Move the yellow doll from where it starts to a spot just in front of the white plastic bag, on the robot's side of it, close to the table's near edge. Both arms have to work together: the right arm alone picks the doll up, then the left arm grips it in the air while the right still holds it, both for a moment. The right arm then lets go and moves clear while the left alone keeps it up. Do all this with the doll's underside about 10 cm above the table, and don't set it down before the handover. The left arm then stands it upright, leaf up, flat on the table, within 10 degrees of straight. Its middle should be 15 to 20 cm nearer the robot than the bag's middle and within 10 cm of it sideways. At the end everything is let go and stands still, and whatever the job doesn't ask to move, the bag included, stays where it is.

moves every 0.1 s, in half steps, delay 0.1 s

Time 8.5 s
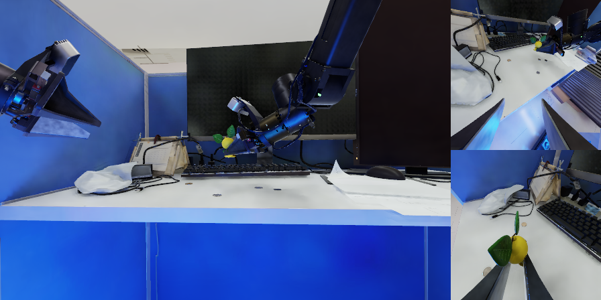C500 R502503374422544544549501587017 L449492336567541562573480435053

R476476454501462502490 L552464535518544498500
R476478454501462502490 L556472530515546497500
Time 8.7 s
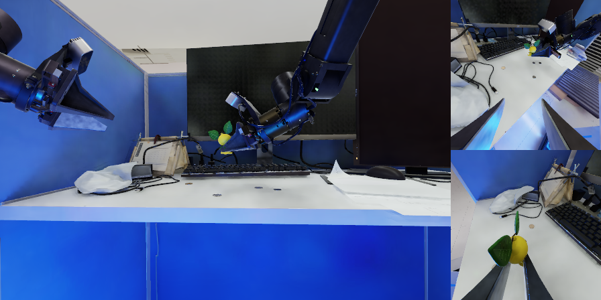C500 R500502371417544534539501592017 L453489341575538555564483425053

R476480454501460502490 L558474529515546497500
R475482452501460502490 L558480526515546497500
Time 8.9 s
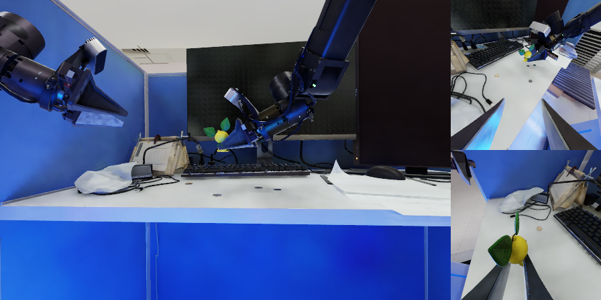C500 R498500368414544525529501596017 L458487345581536546553486417053

R474488450500460500490 L561484522515544497500
R483496463498474501490 L540490509509530496500
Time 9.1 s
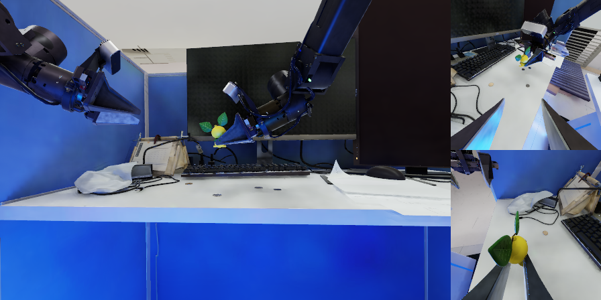C500 R496498364412544516518500598017 L463486348587534536542489410053

R484498465498476501490 L537492504508526497500
R486498468498476501490 L538492506508528497500
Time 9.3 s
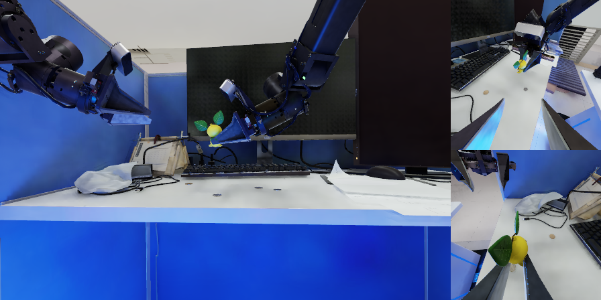C500 R495498361411545509510500599017 L466486349590533530534492406053

R485498467497476502490 L541492506508528497500
R488498472497482502490 L529494500505520497500
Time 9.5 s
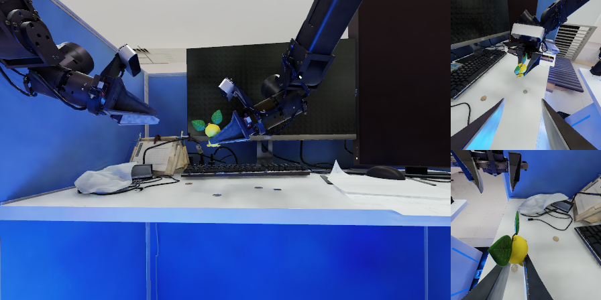C500 R494498360411545504504499600017 L469486351592532524527494404053

R490496478497484502490 L522496497505516497500
R492494481498486504490 L522496497505514497500
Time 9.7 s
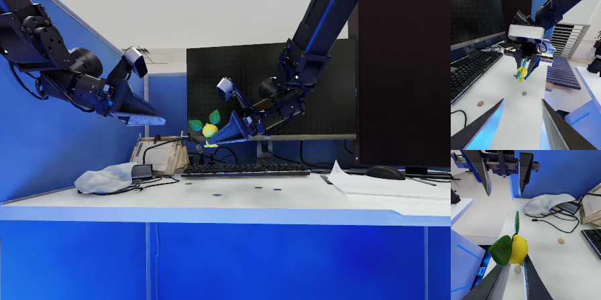C500 R493498358411545499499500600017 L472486352593532520522495403053

R492496481498488504490 L521496495502512496500
R492496481498488504490 L521494495502510496500
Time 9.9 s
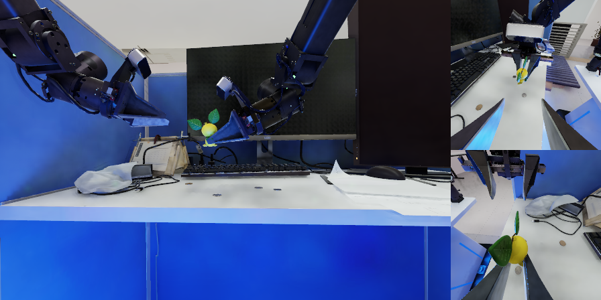C500 R492498357411546497496500600017 L473487352593531517519496402053

R490496482498490504490 L519494497502510496500
R493496483495490503490 L519494497502512496500
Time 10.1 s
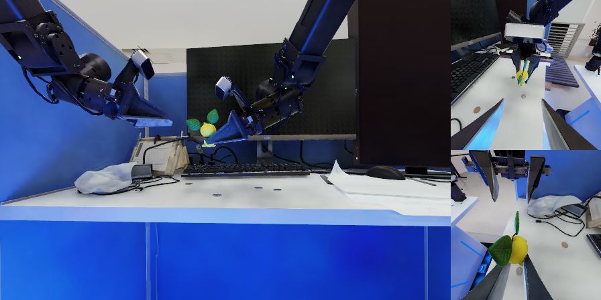C500 R492498356411546495494499600017 L475487352594531516518496402053

R492496484495490503490 L518492498502510496500
R496496486496492505490 L511492495502508496500
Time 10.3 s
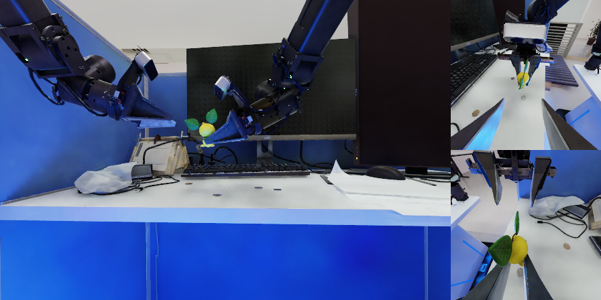C500 R491498355411546493492500600017 L476487353594531514516497401053

R495494489498494504490 L507492493502506496500
R497494492498496504490 L506492494501504497500
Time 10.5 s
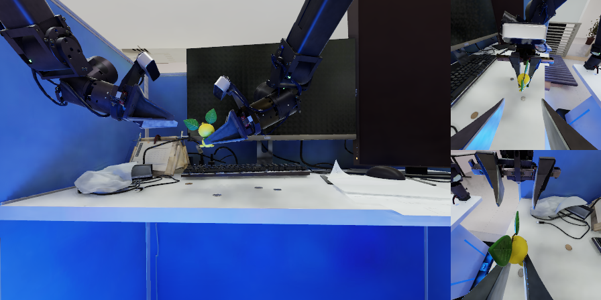C500 R491498355411546491490500600017 L477487353594531513515497401053

R497494492 L504492495
R497496492496498505490 L504492495
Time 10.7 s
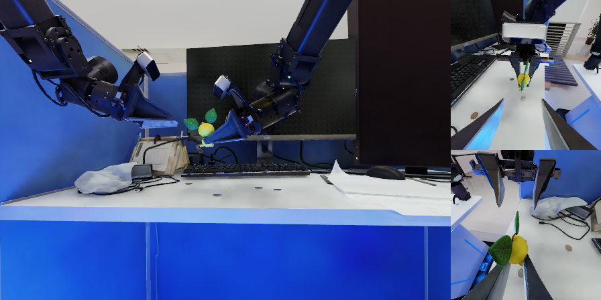C500 R491498355411546491490499599017 L477487352594531513514498401053

R497496492495498503490 L504492495
R498496494 L504492495
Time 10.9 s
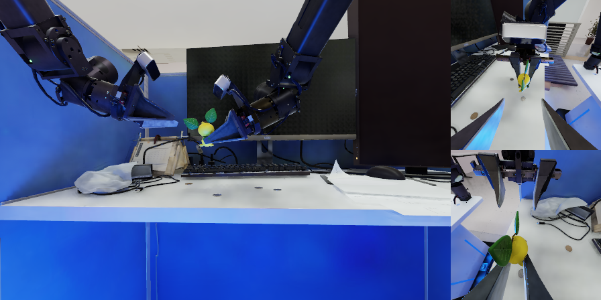C500 R491497355411545491489500599017 L477487352594531513514497401053

R499498496 L502494496
L501496497
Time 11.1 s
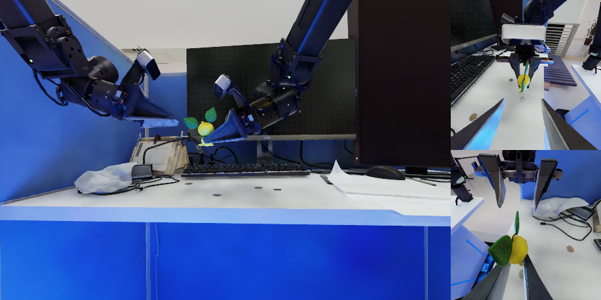C500 R491497354411545490489501599017 L477487352595530512513497401053

hold
hold
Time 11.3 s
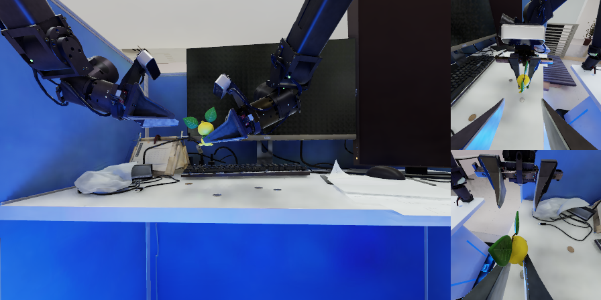C500 R491497354411544490489501599017 L477487352595530511513497401053

hold
L517502503
L533508507
L546514510
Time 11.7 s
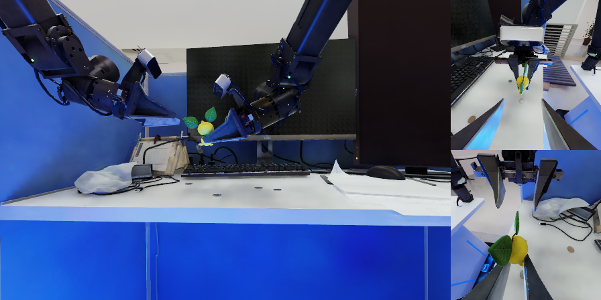C500 R491497354411544490489501599017 L479486351595529511512498401053

L543520514
L536516514
